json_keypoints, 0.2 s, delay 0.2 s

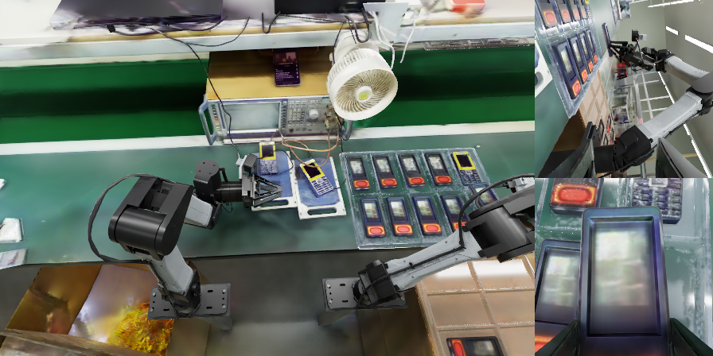R 195 -620 78, 61 8 -79, 10 -100 -2, 54. L 241 -11 153, -1 -100 -4, -16 -4 99, 40. Camera -129 16 842, 51 -1 -86, -4 -100 -2
{"right": {"points": [122.5, -629.2, 172.8, 191.8, -583.4, 78.7, 198.9, -656.7, 77.1]}, "left": {"points": [242.1, 108.5, 157.1, 236.0, -12.5, 181.9, 245.6, -10.4, 123.2]}}

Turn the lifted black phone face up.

{"right": {"points": [134.2, -565.7, 199.2, 195.6, -509.4, 106.5, 217.9, -572.8, 107.1]}, "left": {"points": [242.0, 108.4, 157.0, 235.7, -12.6, 182.2, 245.6, -10.4, 122.8]}}
